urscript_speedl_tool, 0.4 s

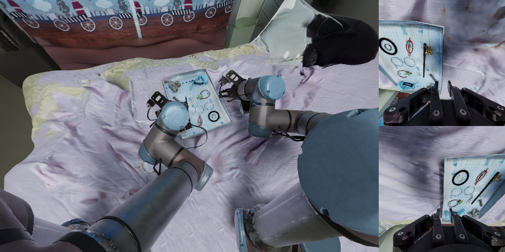R 166 655 470, -27 80 53, -94 -11 -32, 28. L -81 651 383, -14 81 57, -94 6 -33, 28. Camera 785, 0 91 41, 100 0 0

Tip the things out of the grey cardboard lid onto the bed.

speedl(in_tool([0.050, -0.012, 0.005, -0.17, -0.01, 0.09]), a=5) # right
rq_move(173) # right
speedl(in_tool([-0.037, 0.003, 0.072, 0.06, -0.01, -0.07]), a=5) # left
rq_move(173) # left
